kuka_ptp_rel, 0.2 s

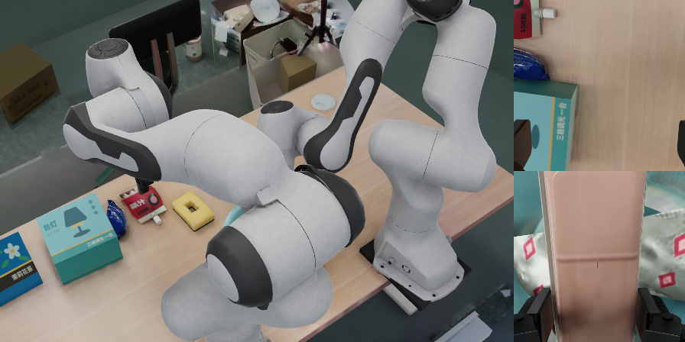R joints 120 -42 -102 -165 -49 153 -29, 190 8 62, -30 27 -92, 71 -57 -40, 47. L joints 1 -40 0 -152 1 113 45, 339 255 318, 2 1 -100, -100 1 -2, 85. Camera -500 570 1313, 53 -40 -75, -60 -80 0

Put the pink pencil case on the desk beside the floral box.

R: PTP_REL {A1 -4.16, A2 -1.19, A3 4.93, A4 -0.53, A5 1.45, A6 -2.84, A7 -0.15}
R: GRIP(7.2)
